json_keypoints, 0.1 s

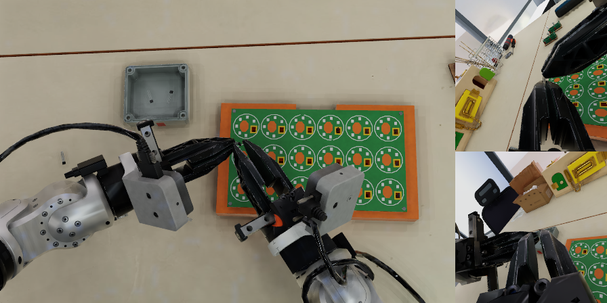R 316 21 117, 85 53 1, 50 -80 -32, 8. L 324 42 111, 43 -89 -18, -75 -23 -62, 2. Camera 163 -12 690, 26 9 -96, 1 -100 -8
{"right": {"points": [214.5, -42.8, 116.2, 309.2, 32.0, 121.8, 323.4, 9.4, 112.7]}, "left": {"points": [273.3, 148.2, 133.4, 316.2, 39.3, 104.6, 332.5, 44.4, 118.3]}}

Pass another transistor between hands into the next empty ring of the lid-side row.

{"right": {"points": [216.0, -42.6, 117.6, 310.4, 32.6, 123.4, 325.1, 9.2, 114.1]}, "left": {"points": [273.2, 148.2, 133.3, 316.7, 39.5, 105.1, 331.6, 44.1, 117.5]}}
